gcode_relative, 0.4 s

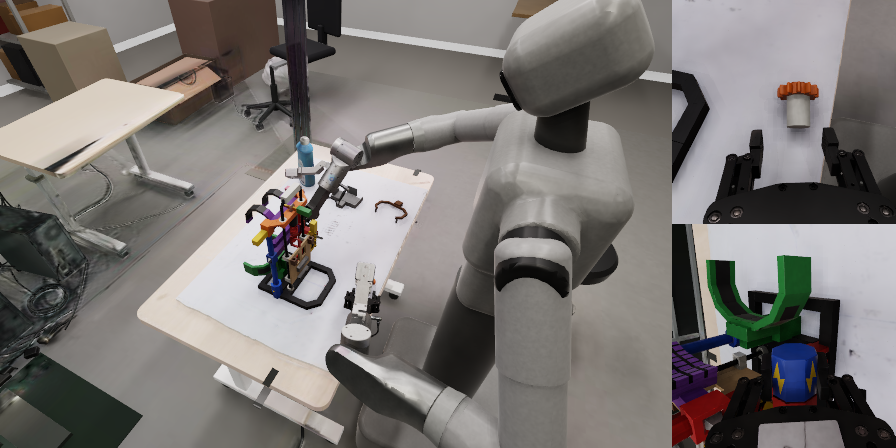R 521 -24 104, 27 68 -68, 1 -71 -71, 32. L 278 73 49, 25 -84 -48, -96 -28 0, 46. Camera 95 614 844, 32 -65 -69, -90 -44 0

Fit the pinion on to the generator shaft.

T1 G91 G1 X0.0 Y0.0 Z0.0 A0.0 B0.0 C0.0 S22.4
T2 G91 G1 X-5.6 Y0.0 Z-0.5 A-0.8 B-0.6 C-1.2 S46.1
